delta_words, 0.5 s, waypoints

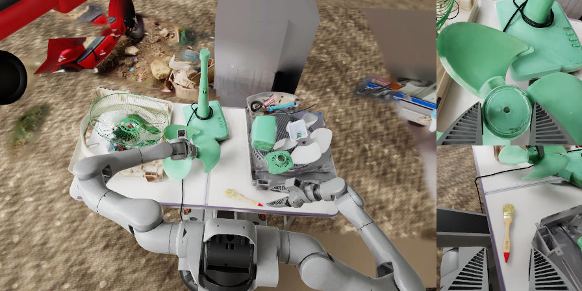R 263 1168 476, -61 76 22, 35 0 94, 68. L -132 1200 742, 4 87 50, 99 -11 10, 81. Camera 1293, 1 84 54, 100 -2 0

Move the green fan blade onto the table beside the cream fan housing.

R right 0 open 1 L right 23 near 68 cw 3 close 41
